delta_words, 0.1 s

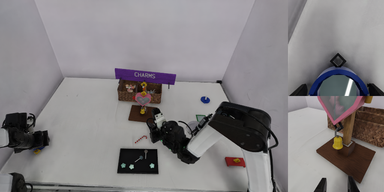R 47 619 495, -50 27 82, 86 0 51, 27. L -480 672 420, -16 86 48, 95 0 31, 83. Camera 691, 1 67 75, 100 -2 0

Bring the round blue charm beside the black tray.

R right 0 tipaway 0 close 1 L right 1 down 3 near 3 tipnear 1 open 1
